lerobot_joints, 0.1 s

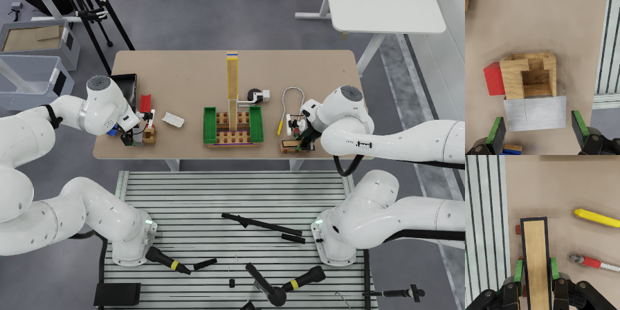R joints 56 -41 -47 -168 -23 140 -57, 307 -265 45, -1 26 -97, 100 4 0, 32. L joints -34 -29 37 -162 27 136 70, 352 416 38, 0 1 -100, -100 -2 0, 82. Camera -192 -1 1043, 41 1 -91, 0 -100 -1
{"right_j1.pos": 56.5, "right_j2.pos": -41.2, "right_j3.pos": -47.0, "right_j4.pos": -168.4, "right_j5.pos": -22.6, "right_j6.pos": 139.9, "right_j7.pos": -57.2, "right_grip.pos": 39, "left_j1.pos": -34.0, "left_j2.pos": -28.6, "left_j3.pos": 37.4, "left_j4.pos": -161.7, "left_j5.pos": 27.2, "left_j6.pos": 135.9, "left_j7.pos": 69.9, "left_grip.pos": 100}

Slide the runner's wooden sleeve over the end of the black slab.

{"right_j1.pos": 56.5, "right_j2.pos": -41.2, "right_j3.pos": -47.0, "right_j4.pos": -168.4, "right_j5.pos": -22.7, "right_j6.pos": 139.9, "right_j7.pos": -57.2, "right_grip.pos": 1, "left_j1.pos": -34.3, "left_j2.pos": -27.1, "left_j3.pos": 38.6, "left_j4.pos": -162.5, "left_j5.pos": 27.5, "left_j6.pos": 138.8, "left_j7.pos": 70.5, "left_grip.pos": 100}
